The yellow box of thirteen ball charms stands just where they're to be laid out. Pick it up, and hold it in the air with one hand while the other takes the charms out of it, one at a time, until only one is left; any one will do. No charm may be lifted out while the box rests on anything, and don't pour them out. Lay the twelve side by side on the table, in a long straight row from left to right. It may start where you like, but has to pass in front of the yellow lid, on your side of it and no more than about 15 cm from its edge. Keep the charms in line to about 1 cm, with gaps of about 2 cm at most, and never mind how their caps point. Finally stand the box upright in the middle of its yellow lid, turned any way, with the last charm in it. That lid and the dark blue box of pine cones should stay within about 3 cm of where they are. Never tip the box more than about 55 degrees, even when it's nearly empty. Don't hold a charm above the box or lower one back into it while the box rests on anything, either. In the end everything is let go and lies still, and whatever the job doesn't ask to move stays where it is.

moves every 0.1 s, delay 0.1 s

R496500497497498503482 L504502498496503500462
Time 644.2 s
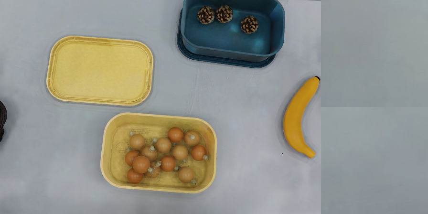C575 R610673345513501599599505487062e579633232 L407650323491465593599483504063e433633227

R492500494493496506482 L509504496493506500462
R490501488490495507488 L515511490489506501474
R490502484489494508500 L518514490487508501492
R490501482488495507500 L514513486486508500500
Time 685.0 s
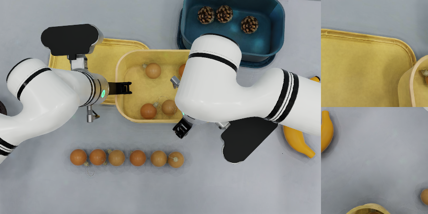C575 R524678294508600505427509432045e566600272 L485692314524592531597475499004e431622249

R516526530499515497500
R510536515499511498500
R506537503499505499500
R505532499
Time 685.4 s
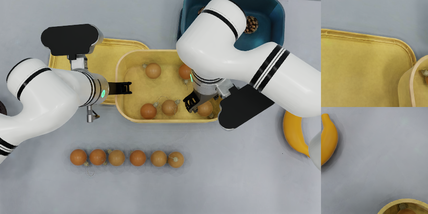C575 R531689305512599501416511446045e562600272 L485692314524592531597475499004e431622249

R502523498
R502517498
R501509499499501500471
R501504499499501500471
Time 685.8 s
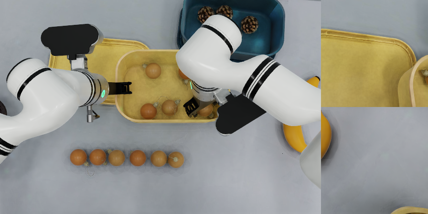C575 R532698305512599501416511447040e560604270 L485692314524592531597475499004e431622249

R499501501500500500480
R498500501500500500480
R499499501500500501480
hold
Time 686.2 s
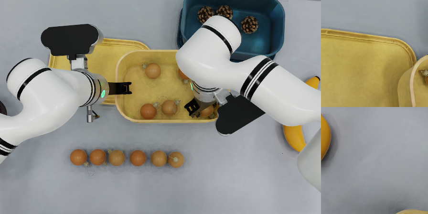C575 R532699305513599500416511447036e559604270 L485692314524592531597475499004e431622249

hold
hold
hold
R498487501
R497475502
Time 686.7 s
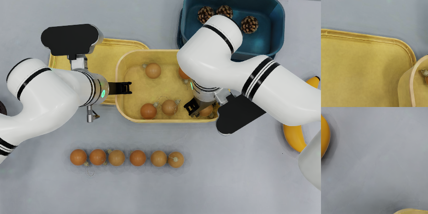C575 R532698305512599500415510448036e560604270 L485692314524592531597475499004e431622249

R494458500501493501490
R492448497502487501490
R492459481502481502490
R493474466502476503490
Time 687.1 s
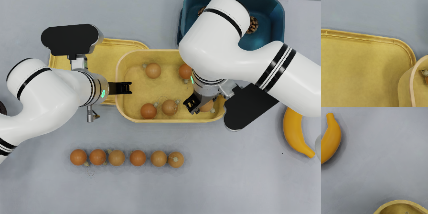C575 R529682302510599502422509438036e565599272 L485692314524592531597475499004e431622249

R497498454502475503490
R500515453502476502490e521527484
R500530457502476502490e517531481
R498538461502476502490
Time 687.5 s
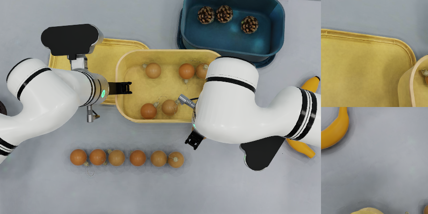C575 R527682286505599509449510415036e574604269 L485692314524592531597475499004e431622249

R498542473501480502490
R498544484501484502490
R500539494501492501490
R501534498
